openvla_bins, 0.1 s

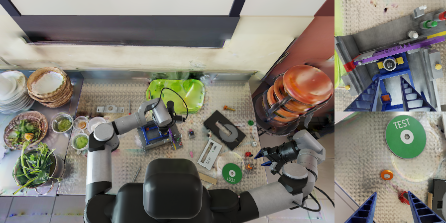R 516 282 1077, -46 52 72, -74 -67 1, 52. L -20 94 1141, 9 34 94, 7 94 -35, 35. Camera 1171, 2 -41 -91

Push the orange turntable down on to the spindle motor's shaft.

128 129 129 126 129 129 129 128 128 128 128 128 128 85
